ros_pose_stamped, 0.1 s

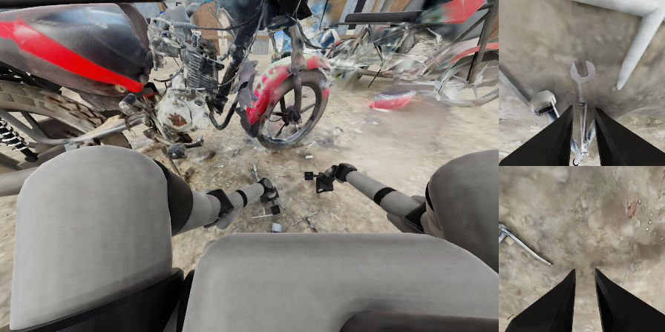R 510 -320 95, 2 10 -99, 96 -27 -1, 23. L 501 -33 21, 25 9 -96, -33 94 1, 24. Base. Camera 63 60 747, 70 0 -72, 0 -100 0
right_pose: {position: {x: 0.5103, y: -0.3201, z: 0.0948}, orientation: {x: -0.797, y: -0.601, z: -0.040, w: 0.033}}
right_gripper: {position: 0.0228}
left_pose: {position: {x: 0.5007, y: -0.0328, z: 0.0208}, orientation: {x: -0.164, y: 0.977, z: 0.026, w: 0.132}}
left_gripper: {position: 0.0236}
base: {forward: 0.0000, left: 0.0000, turn_left: 0.000}

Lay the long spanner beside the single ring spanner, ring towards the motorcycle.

right_pose: {position: {x: 0.5103, y: -0.3201, z: 0.0948}, orientation: {x: -0.798, y: -0.601, z: -0.040, w: 0.033}}
right_gripper: {position: 0.0240}
left_pose: {position: {x: 0.5005, y: -0.0335, z: 0.0192}, orientation: {x: -0.164, y: 0.977, z: 0.026, w: 0.132}}
left_gripper: {position: 0.0234}
